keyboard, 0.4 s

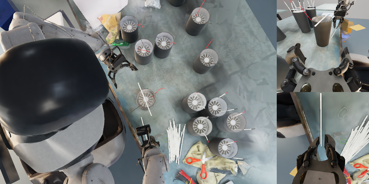R 51 1237 -53, -10 93 36, 97 0 25, 17. L -53 1160 245, 66 14 -74, -74 0 -67, 120. Camera 1266, 0 99 16, 100 0 0

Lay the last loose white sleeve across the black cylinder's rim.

R> a1 f3 e1 L> x1
